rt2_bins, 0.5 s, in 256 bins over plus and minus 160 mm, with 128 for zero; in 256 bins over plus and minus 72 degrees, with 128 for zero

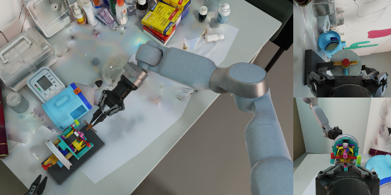R 503 -31 134, -16 93 -32, 99 16 0, 9. L 456 191 118, 53 -84 5, -13 -2 99, 101. Camera 126 24 1280, 28 -21 -94, -59 -81 0

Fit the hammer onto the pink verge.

0 127 134 128 128 128 128 255 128 128 128 128 128 128 0
